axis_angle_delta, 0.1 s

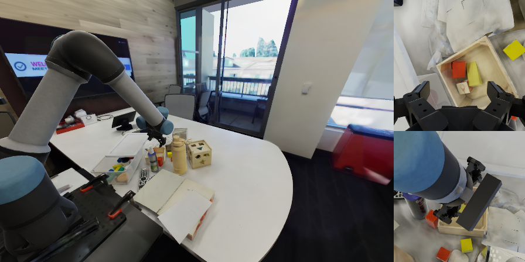R 608 157 133, 2 40 -92, 10 -91 -40, 85. Camera 12 -535 646, 78 45 -43, 49 -87 0

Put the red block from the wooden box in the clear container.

position: -0.1 0.5 -0.7; rotation: 0.52 0.12 0.85 0.9
